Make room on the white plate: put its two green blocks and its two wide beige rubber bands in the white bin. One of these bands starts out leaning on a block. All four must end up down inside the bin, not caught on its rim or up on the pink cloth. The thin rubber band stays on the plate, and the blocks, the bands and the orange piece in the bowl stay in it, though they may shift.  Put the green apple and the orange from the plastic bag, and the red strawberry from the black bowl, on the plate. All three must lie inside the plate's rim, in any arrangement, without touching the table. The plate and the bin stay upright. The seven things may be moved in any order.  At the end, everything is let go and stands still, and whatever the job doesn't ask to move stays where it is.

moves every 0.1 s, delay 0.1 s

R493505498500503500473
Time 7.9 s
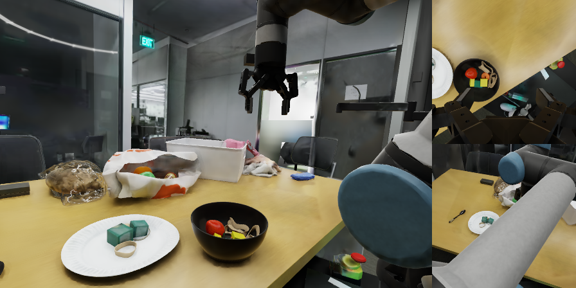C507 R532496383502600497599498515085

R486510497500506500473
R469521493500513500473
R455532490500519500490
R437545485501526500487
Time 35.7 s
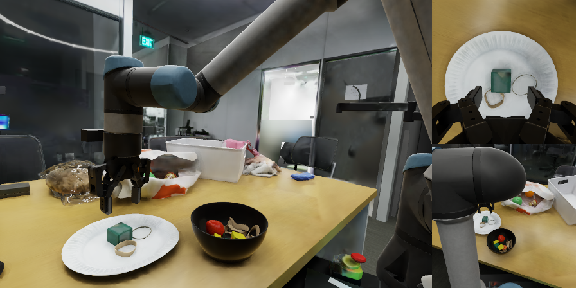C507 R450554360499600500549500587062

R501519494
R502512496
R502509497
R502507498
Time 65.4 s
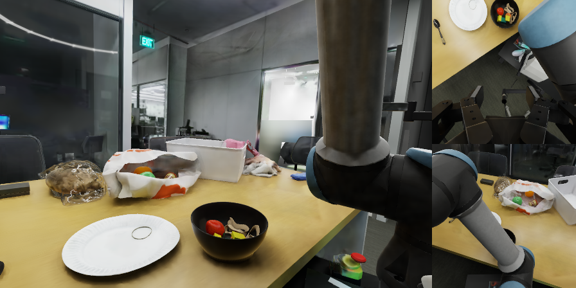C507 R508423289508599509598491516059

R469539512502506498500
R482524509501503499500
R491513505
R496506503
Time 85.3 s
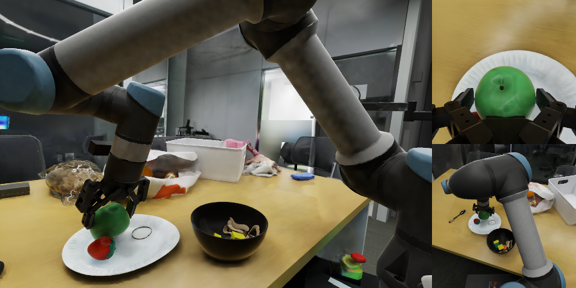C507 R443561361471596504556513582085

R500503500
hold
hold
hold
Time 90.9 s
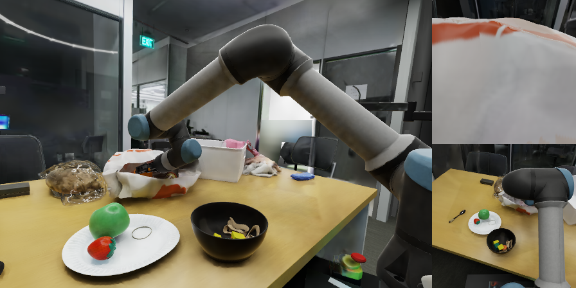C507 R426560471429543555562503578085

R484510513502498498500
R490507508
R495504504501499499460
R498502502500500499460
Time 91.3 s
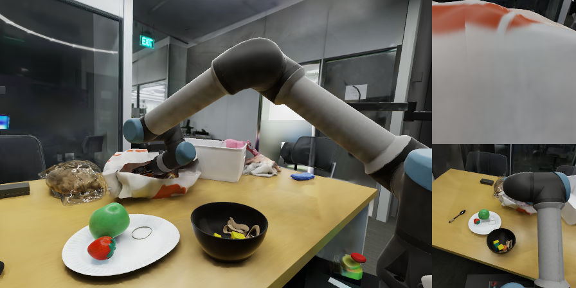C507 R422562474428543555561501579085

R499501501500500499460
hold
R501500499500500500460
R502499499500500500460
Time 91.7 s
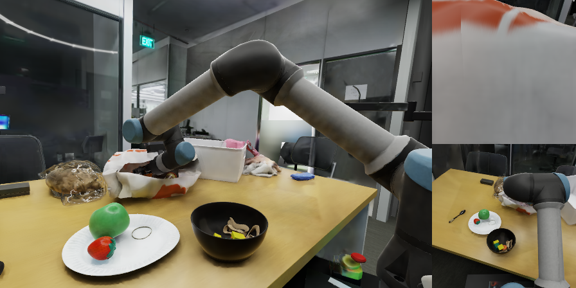C507 R422563474429544555561500579069

R502497498500500500460
R503495498500500500460
R503495498
R502495498
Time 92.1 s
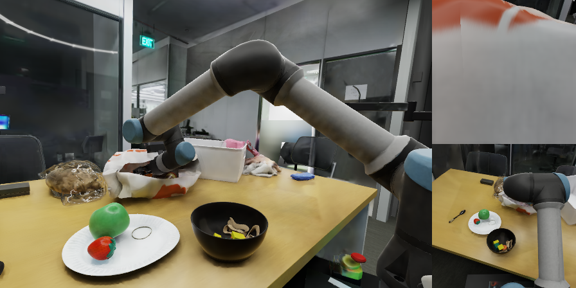C507 R422563474429544555561500579069

R502496499
R501496499
R501496499
R501496499
R501496499
R501497499
R500498500
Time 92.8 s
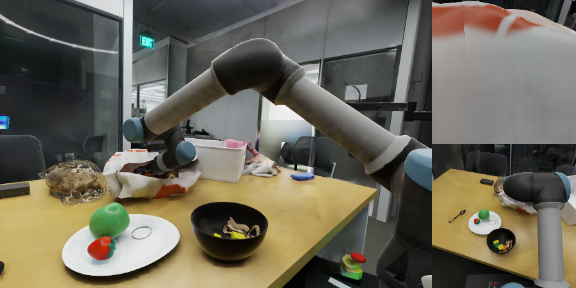C507 R422562474429544555561500579069

hold
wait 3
R506497495499501501490
R513494489497502502490
R525488480496503503490
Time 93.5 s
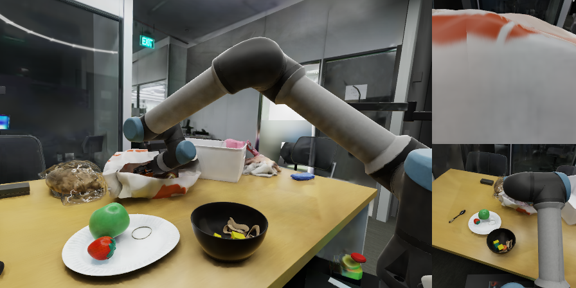C507 R423561473429544555561500579069

R536483471495503504490
R543478465496502503490
R548475461497501502490
R549472459
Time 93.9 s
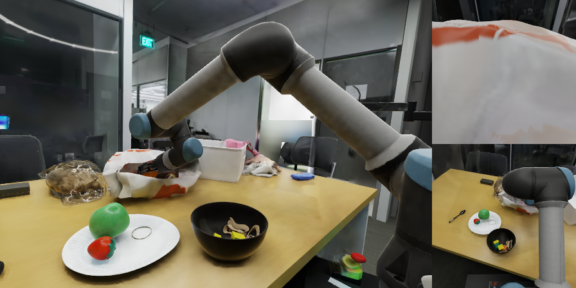C507 R430558468429544555563505578069

R550470458
R549463454
R548458450
R549449441
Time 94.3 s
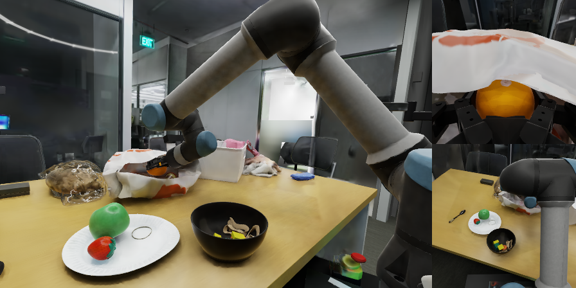C507 R444549457429544555563506577069

R550442433
R547445419499498498490
R544452408498495495490
R536466396497491492490
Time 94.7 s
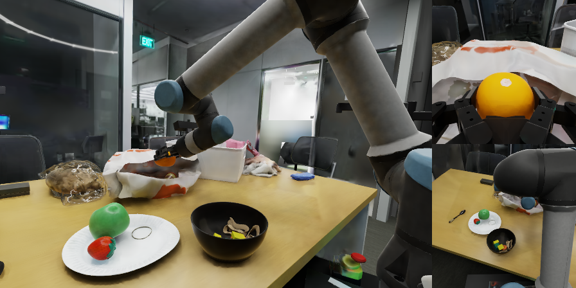C507 R453537443429544554563506578069

R529479389496488489490
R523489384496486487490
R520496381495484486490
R519499380495484485490
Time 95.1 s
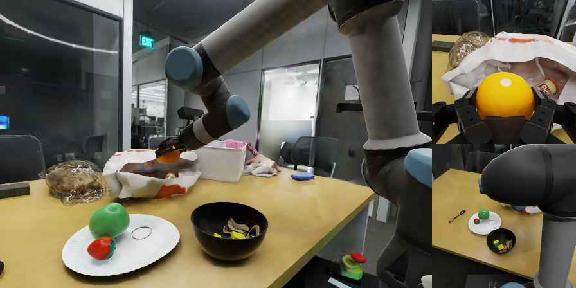C507 R461530417428551547556504583069

R518500379495483485490
R518504380495483484490
R517508380495482484490
R512531394496485486490
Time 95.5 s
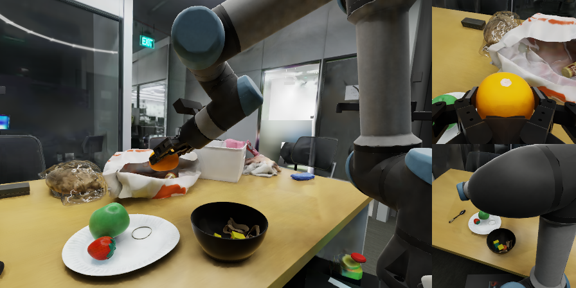C507 R464530388429561534545501590069

R507552408497487488490
R500571435498491492490
R495584458499495495490
R494579477499497497490
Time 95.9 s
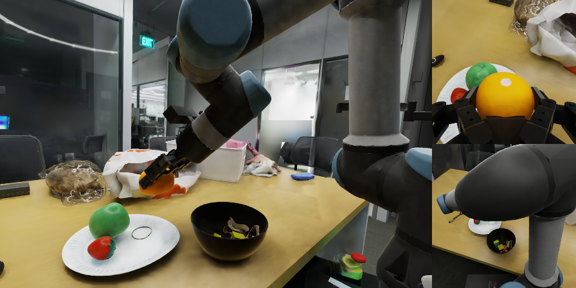C507 R465542364432569524534500594069

R494570489
R496556495
R498545498
R500531498500500499516
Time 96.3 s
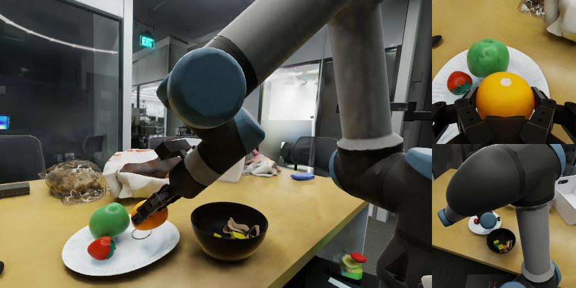C507 R464557361432570523533501594069

R501520499500500499516
R502512499500500499516
R502508499500500499516
R501505499500500499515
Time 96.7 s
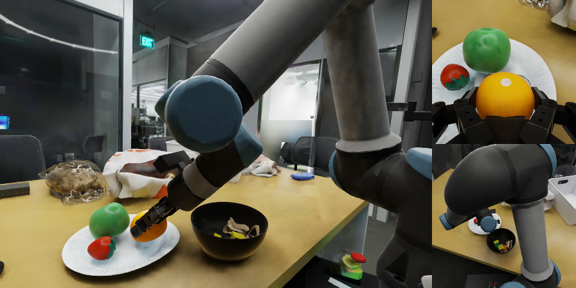C507 R464561361432570523533501594085

R501504499
R501504499
R501502500
hold
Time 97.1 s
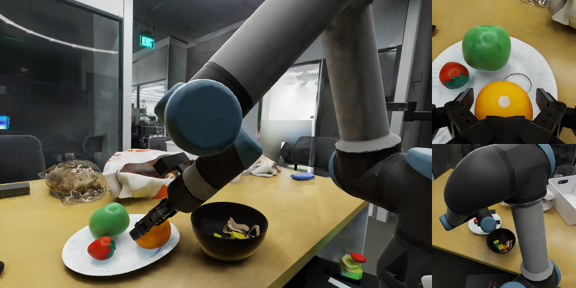C507 R464562361433570523533500594085

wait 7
R504493498
R509487497
R520472493
R529459490
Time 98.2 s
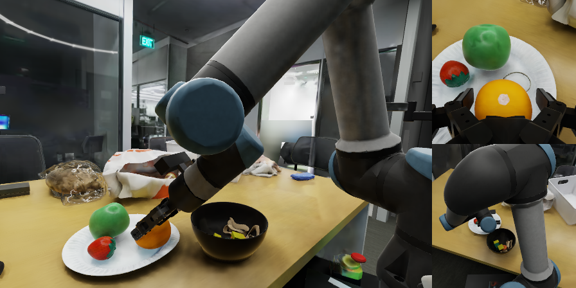C507 R465561361433571523533500594085

R536449487
R540444486
R536450487
R530458489
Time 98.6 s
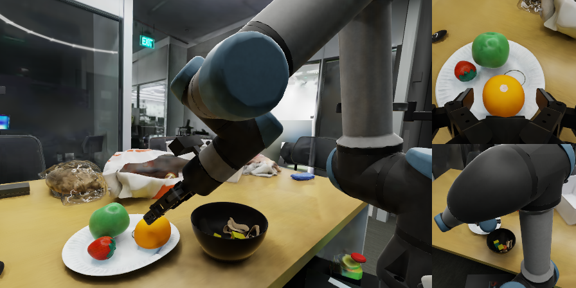C507 R473550358433571523533500594085

R521471493
R513482495
R507491497
R503496498
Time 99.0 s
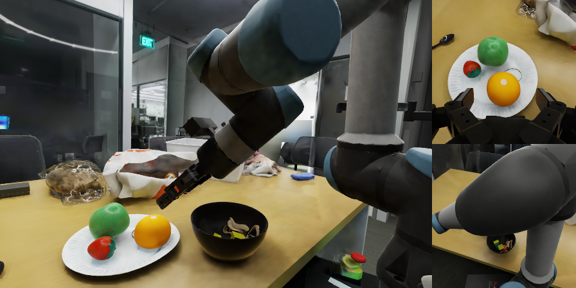C507 R478542356433571523533500594085

R501498499
hold
hold
hold
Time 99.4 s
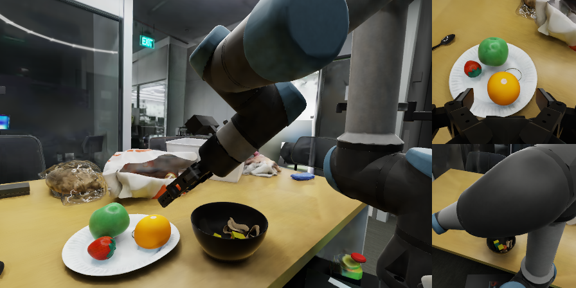C507 R479541356433571523533500594085

hold
hold
hold
hold
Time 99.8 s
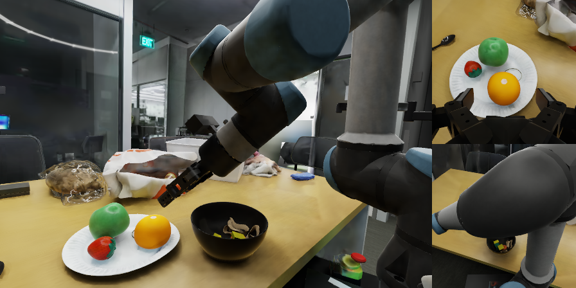C507 R479541356433571523533500594085

hold
hold
hold
hold
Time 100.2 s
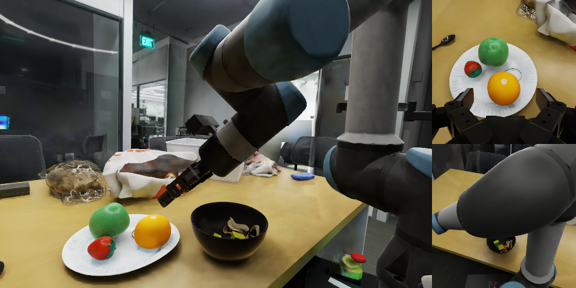C507 R479541356433571523533500594085

hold
hold
hold
hold
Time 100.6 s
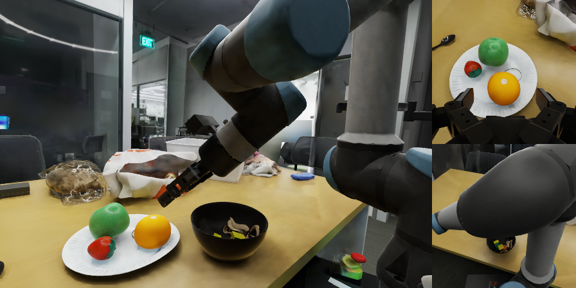C507 R479541356433571523533500594085

done
